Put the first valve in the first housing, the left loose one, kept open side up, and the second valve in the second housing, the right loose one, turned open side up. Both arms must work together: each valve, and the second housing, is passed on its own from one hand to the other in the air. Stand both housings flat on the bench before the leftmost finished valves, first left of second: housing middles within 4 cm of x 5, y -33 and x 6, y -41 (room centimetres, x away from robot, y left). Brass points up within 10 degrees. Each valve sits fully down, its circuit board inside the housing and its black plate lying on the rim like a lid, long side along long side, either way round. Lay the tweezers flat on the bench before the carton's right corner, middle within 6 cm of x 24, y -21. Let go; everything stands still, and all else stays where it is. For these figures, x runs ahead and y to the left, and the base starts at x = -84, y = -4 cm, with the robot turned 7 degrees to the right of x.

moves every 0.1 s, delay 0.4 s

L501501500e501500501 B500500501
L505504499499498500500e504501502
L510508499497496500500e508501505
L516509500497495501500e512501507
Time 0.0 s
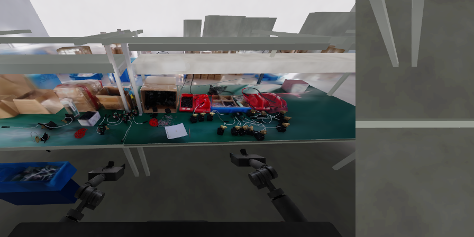C539 R599673370500566575600499501082e606637254 L402686356501565576600497501082e398640238 E500539

L520508502498494501500e516501508
L523505503499493501500e518500509
L526500505501493502500e519500510
L529495507504493503500e520499510
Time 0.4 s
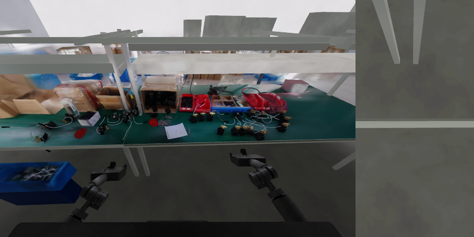C539 R599673370500566575600499501082e606637254 L407689356494568573600499508082e402640240 E500539

L531489508506493503500e521498510
L532483509507495502500e520498510
L532479510508496501500e519497510
L530478510509496500500e517497509
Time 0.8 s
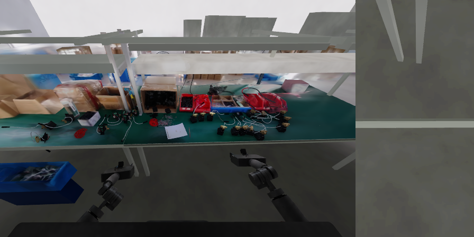C539 R599673370500566575600499501082e606637254 L418688359483565574598503520082e410640244 E500539

L526479509509497500500e514497507
L520483506507499500500e510498505
L512490503504500499500e505499502
L504496501e502500501
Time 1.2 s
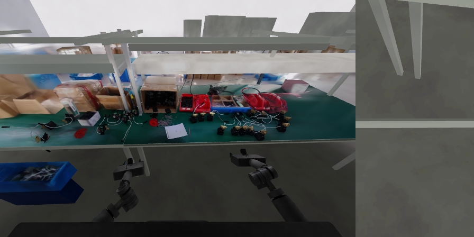C539 R599673370500566575600499501082e606637254 L431679363476554581596502527082e417639248 E500539

hold
hold
hold
hold
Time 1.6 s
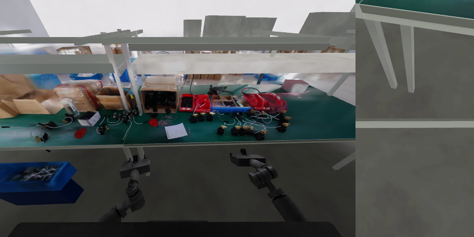C539 R599673370500566575600499501082e605637254 L435676365476550584596500527082e420638250 E500539

R500501500500507508460
R500500500500515516460
R499500500500523527464
R499500500501530535481e477502500
R499500500501532536492e477501501
R498500500500531536500
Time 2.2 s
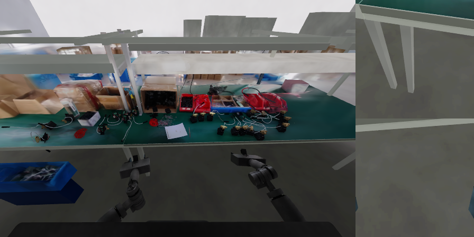C539 R599673370500566575599511490049e602637253 L435676365476550584596500527082e420638250 E500539

R498500500500531536500
R498500501501532536500
R498500501501532537500e481497505
R498500500500531537500e487497504
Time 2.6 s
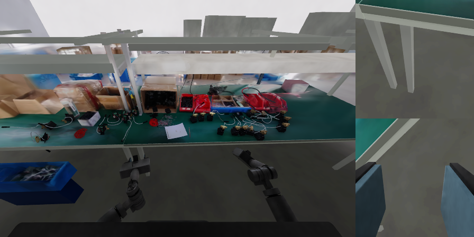C539 R600674370500566575562558448032e591638254 L435676365476550583596500527082e420638250 E500539

R500500500500531535500
R499499501501532536500
R498499500501532537500e484494506
R498499501500531536500e491496504
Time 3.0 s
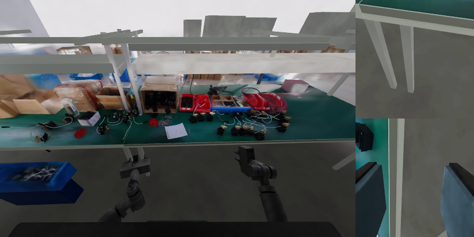C539 R600674370500566575491575434032e579636257 L435676365476550583596500527082e420638250 E500539

R500500500500531535500
R500500500501532536500
R500500500501524528500
R500500500500517519500
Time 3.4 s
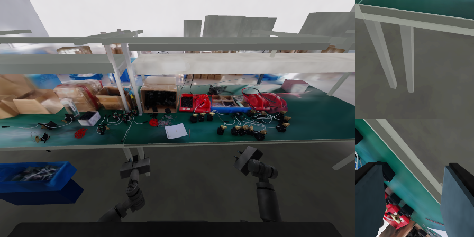C539 R599673370500566575418543462032e571634259 L435676365476550583596500527082e420638250 E500539

R500500500500508509500
hold
hold
hold
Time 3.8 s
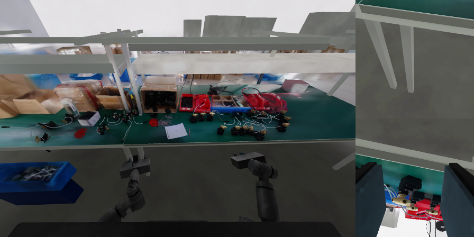C539 R600673370500566575401509493032e570633260 L435676365476550583596500527082e420638250 E500539

hold
R498500501e500500501
R492499501499500502500e501500500
R483497500498499503500e502501499
R475496500498498503500e502501498
R468496499497497504500e502501498
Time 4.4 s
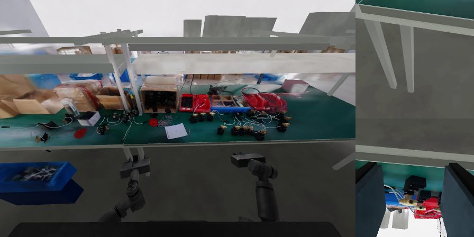C539 R598673371499566575400507493032e570633260 L435676365476550583596500527082e420638250 E500539

R462496496495497504500e503501498
R458497493494498504500e503501497
R453498490494497504500e502501496
R450499485493497504500e502501496
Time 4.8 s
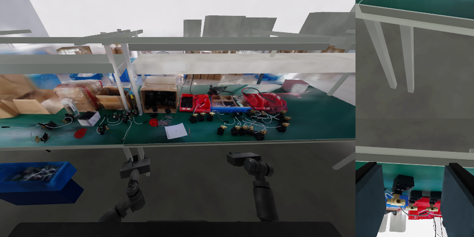C539 R588672370494568573400502491032e571633259 L435676365476550583596500527082e420638250 E500539

R449501479492499503500e502501496
R449503474491499501500e501500495
R450505469491499500500e500500495
R452506466492501500500e500500494
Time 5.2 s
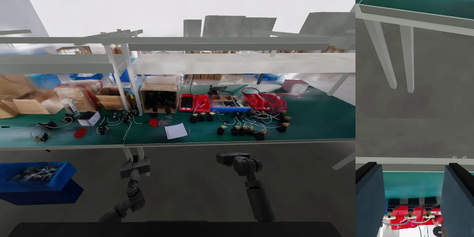C539 R568670365487575565401493488032e571633258 L435676365476550583596500527082e420638250 E500539

R455507462492501499500e499500494
R460508460492501498500e498500494
R465508459494502497500e498500493
R469507459495503496500e497500493
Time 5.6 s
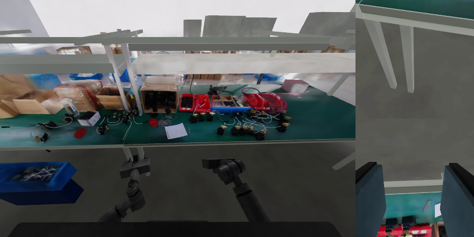C539 R545672352486583554401490490032e572633255 L435676365476550583596500527082e420638250 E500539

R474507460496503496500e497500494
R478506463497502497500e498500493
R483505467498502497500e497500494
R486504472499502497500e497500495
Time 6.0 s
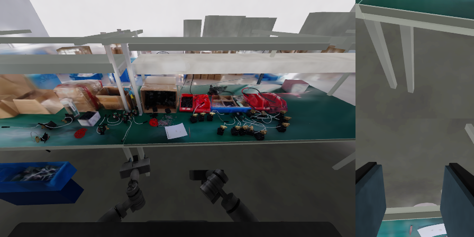C539 R530676333492589545400493495032e571633253 L435676365476550583596500527082e420638250 E500539

R490503477499502497500e498500496
R493502483e498500497
R496501491e500500498
R499501497e500500499
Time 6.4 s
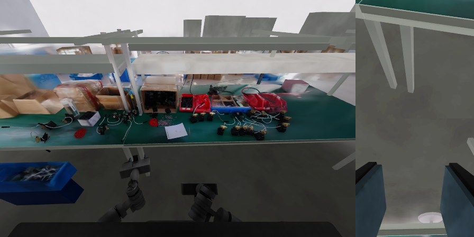C539 R522678319498591542400498499032e570633250 L435676365476550583596500527082e420638250 E500539

hold
hold
hold
hold
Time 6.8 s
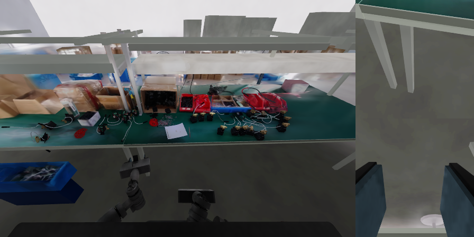C539 R520679314500591542400500500032e569633250 L435676365476550583596500527082e420638250 E500539

B505499501
B510499501
B515499500
B518499500
B519498500
B519498500
B519498500
B519498500
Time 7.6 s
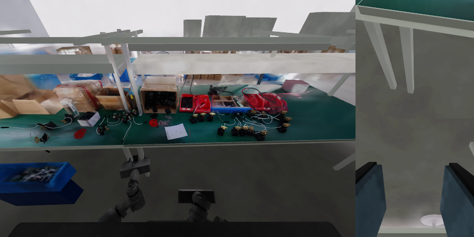C539 R518679315500591542400500501032e566633250 L433676367477550584596500526082e417639252 E500539

B519498500
B519498500
B519498500
B519498501
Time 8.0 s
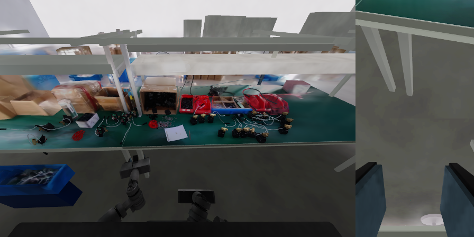C538 R516675318500591542400500501032e564629252 L432672369477550584597500526082e415634254 E500539

B519498500
B519498500
B518498501
B518497500
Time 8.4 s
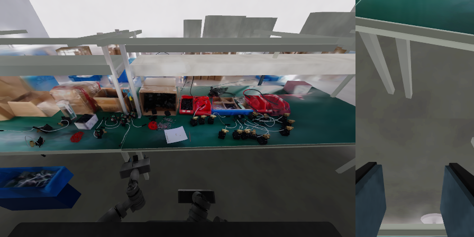C538 R522678313500591542400500501032e570632248 L437675365477550584596500527082e421638250 E500539

B518497500
B519497500
B519498501
B519498500
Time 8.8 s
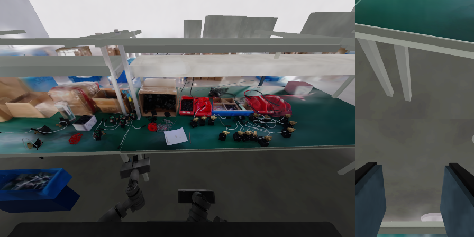C539 R520677314500591542400500501032e569631249 L435674366477550584596500527082e420637251 E500539

B519498500
B519498500
B519498500
B519498501
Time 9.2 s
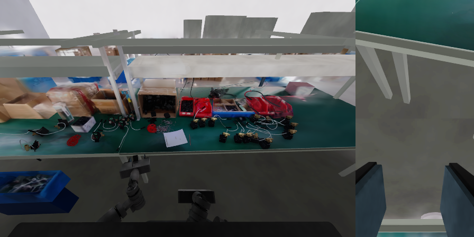C538 R517675318501591542400500502032e565630252 L433672369478550584597500526082e416635255 E500539

B519498500
B519498500
B519498500
B519498500
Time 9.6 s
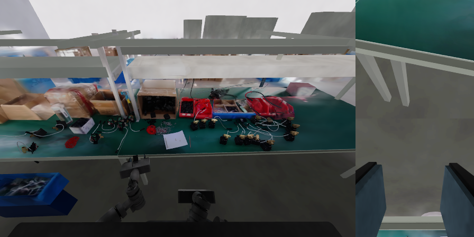C539 R521677316500591542400500501032e569631251 L436674367477550584596500527082e420637252 E500539

B519498501
B519498501
B519498500
B519498500
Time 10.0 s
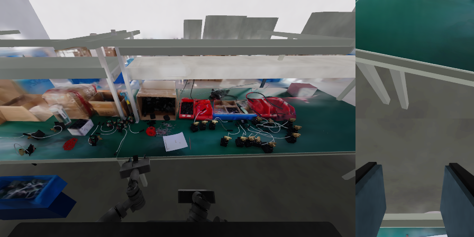C538 R522676315500591542400500501032e571631250 L437673366477550584596500527082e422636251 E500539

B519498500
B519498500
B519497500
B519497500
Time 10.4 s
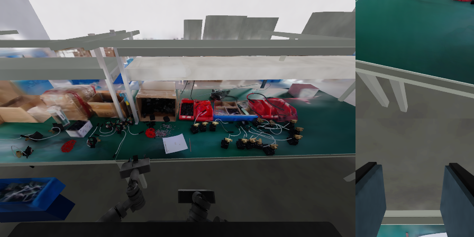C539 R520677315500591542400500499032e569631250 L434674365476550583596500528082e420637250 E500539

B519497500
B519498501
B519498501
B519498500
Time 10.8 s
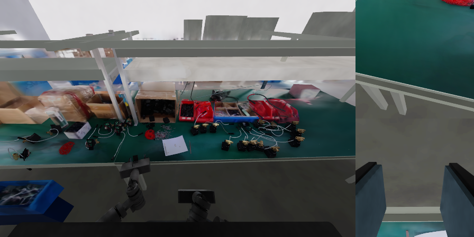C539 R521678318500591542400500501032e569632253 L436675369477550584596500527082e420638254 E500539

B519498500
B519498500
B519498500
B519498501
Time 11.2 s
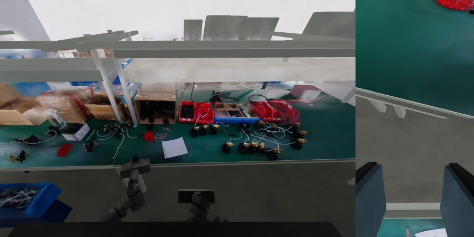C539 R520679314500591542400500501032e568633248 L435676365477550584596500526082e419638250 E500539

B518498500
B518498500
B518498501
B519498500
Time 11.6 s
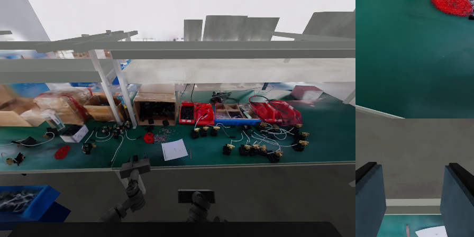C538 R522677319500591542400500501032e571631254 L437674370477550584596500527082e422637255 E500539

B519498500
B519498500
B519498500
B519498500
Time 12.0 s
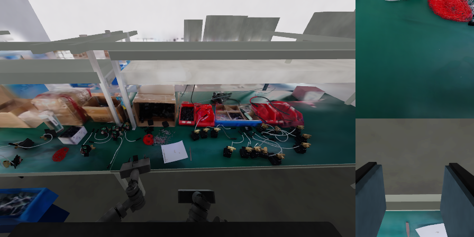C538 R516673317500591542400500501032e565628252 L431670368477550584596500527082e416633253 E500539

B519498500
B519498500
B519497501
B519497501
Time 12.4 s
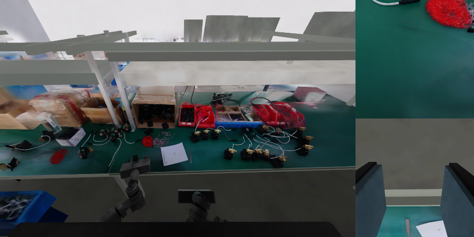C539 R520677315500591542400500500032e569632250 L435674365476550583596500528082e420637250 E500539

B519497500
B519498500
B519498500
B519498500
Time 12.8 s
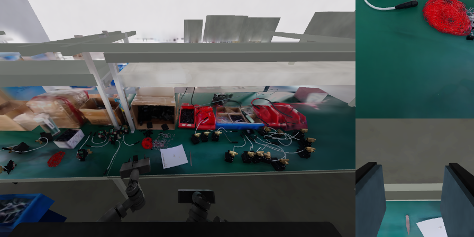C539 R518680315500591542400500501032e566634249 L433677366477550584596500527082e417640251 E500539

B519498500
B519498500
B519498501
B519498500
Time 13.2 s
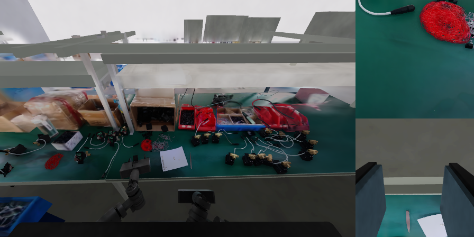C539 R519681317499591542400500499032e569635253 L434678367476550583596500528082e420641252 E500539

B519498500
B519498500
B519498500
B519498500
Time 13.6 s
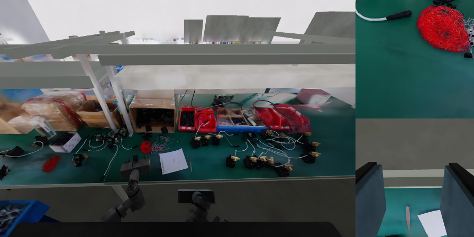C539 R524682318500591542400500501032e572636253 L439679370477550584596500527082e423642255 E500539

B519498500
B518498501
B518498501
B518498500
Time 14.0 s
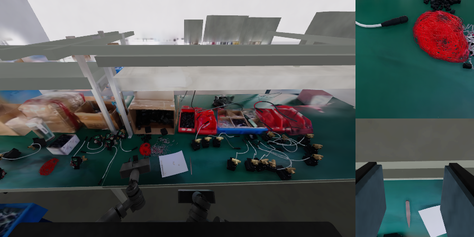C538 R517678313500591542400500500032e566633248 L432675364476550584596500527082e417638249 E500539

B519498500
B519498500
B519497500
B519497500
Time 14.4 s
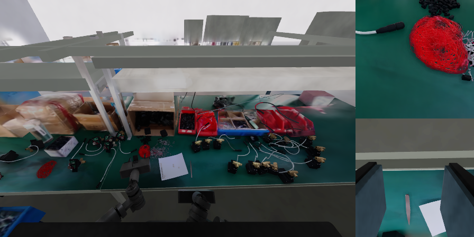C538 R518675320500591542400500500032e566629255 L433672371476550584596500527082e418634256 E500539

B519497500
B519498501
B519498500
B519498500
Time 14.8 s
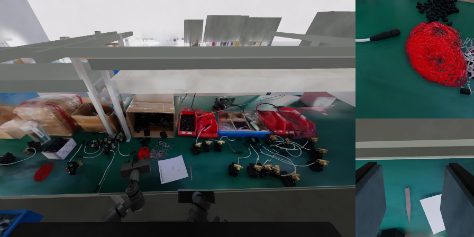C538 R520677317500591542400500501032e569631252 L436674368477550584596500526082e420637253 E500539

B519498500
B519498500
B519498501
B519498501
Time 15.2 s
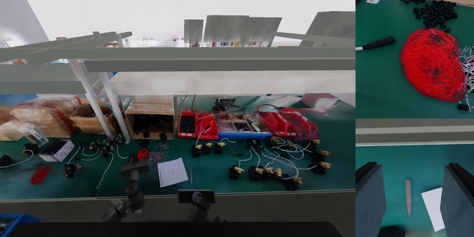C539 R521679316500591542400500500032e569633251 L436676367476550584596500527082e421639252 E500539

B519498500
B519498500
B519498500
B519498501
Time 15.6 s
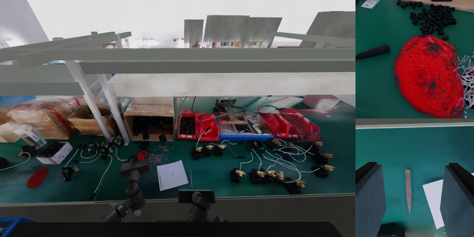C538 R518683312500591542400500500032e567637247 L433680363476550584596500527082e418642248 E500539

B519498500
B519498500
B519498500
B519498500
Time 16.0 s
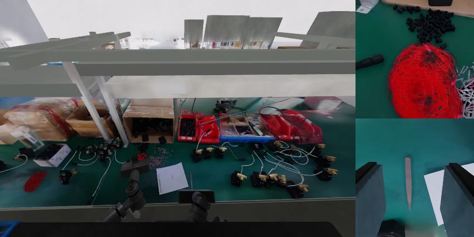C538 R516676317500591542400500501032e565631252 L431673368477550584596500527082e416636253 E500539

B519498500
B519497500
B519497501
B519497500
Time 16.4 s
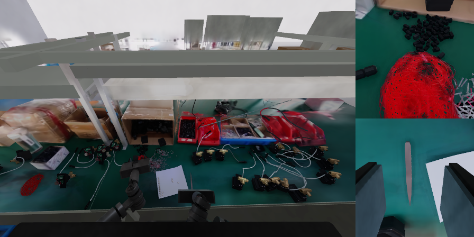C539 R519676311501591542400500502032e566631245 L434673363478550584597500525082e417636248 E500539

B519498500
B514499500
B509499500
hold
